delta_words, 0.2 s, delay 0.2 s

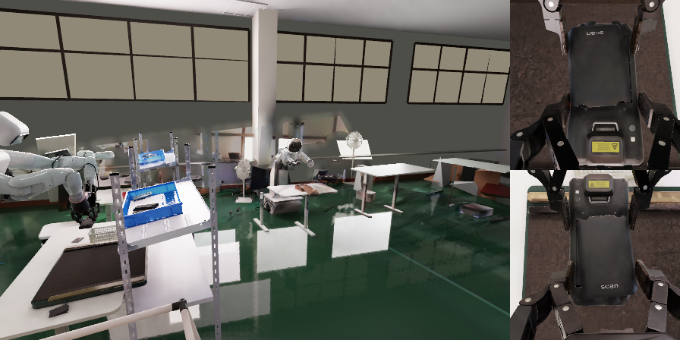R -1029 653 1488, -21 84 50, 93 2 36, 66. L -1053 666 1537, 23 78 -59, -93 -1 -38, 70. Camera 938, 0 21 98, 100 0 0

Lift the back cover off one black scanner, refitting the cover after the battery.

R left 3 up 1 away 1 tipaway 0 close 16 L right 1 tipaway 0 close 25
